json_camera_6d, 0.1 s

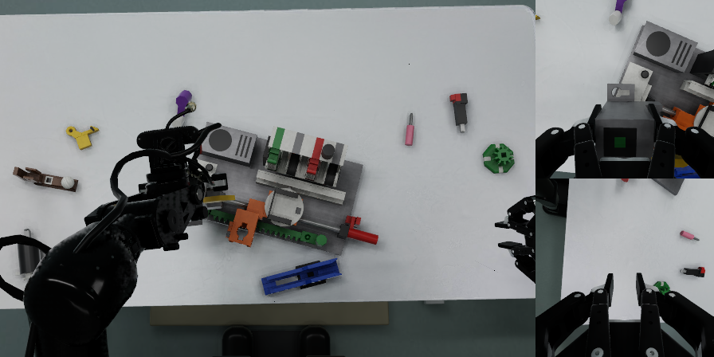R 389 92 1063, -26 -1 97, -16 -99 -6, 31. L -137 10 1117, -4 -5 100, 99 -12 3, 55. Camera 1243, 0 -21 -98
{"right": {"position": [0.389, 0.092, 1.063], "rotation": [-0.952, 0.170, -0.253, -0.161, -0.985, -0.058], "gripper": 0.031}, "left": {"position": [-0.137, 0.010, 1.117], "rotation": [-0.121, -0.991, -0.055, 0.992, -0.122, 0.033], "gripper": 0.055}}

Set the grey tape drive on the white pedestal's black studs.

{"right": {"position": [0.388, 0.092, 1.063], "rotation": [-0.952, 0.170, -0.254, -0.161, -0.985, -0.057], "gripper": 0.031}, "left": {"position": [-0.117, -0.007, 1.124], "rotation": [0.079, -0.995, -0.053, 0.997, 0.080, -0.020], "gripper": 0.015}}
